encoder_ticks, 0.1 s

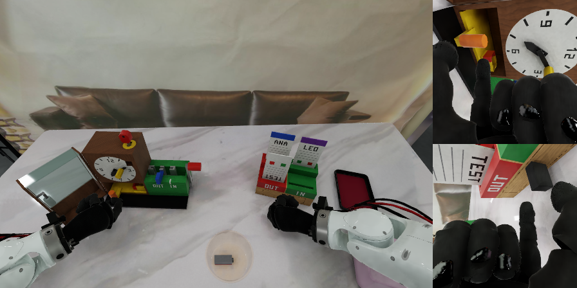R joints -50 -38 6 -76 -121 12 -27, 487 -211 35, 61 -20 -77, -31 -95 0, 27, tips -5 -139 184, 3 -173 179, -8 -135 90, 7 -131 85, 13 -128 73. L joints 72 -32 -30 -74 117 28 31, 487 315 61, 70 27 -66, 55 -79 26, 30, tips -27 138 182, -24 175 174, -19 137 89, -7 134 77, 6 123 69. Camera 169 -13 617, 71 0 -70, -1 -100 -1
1482,1616,2113,1180,667,2189,1742,27,-5,-139,184,3,-173,179,-8,-135,90,7,-131,85,13,-128,73,2868,1680,1703,1211,3377,2368,2399,30,-27,138,182,-24,175,174,-19,137,89,-7,134,77,6,123,69

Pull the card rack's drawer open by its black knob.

1487,1600,2115,1211,672,2192,1728,30,-5,-140,184,3,-173,178,-8,-135,90,7,-131,85,13,-128,73,2868,1680,1703,1211,3377,2368,2399,34,-27,139,182,-23,174,173,-19,137,89,-7,134,77,6,123,69
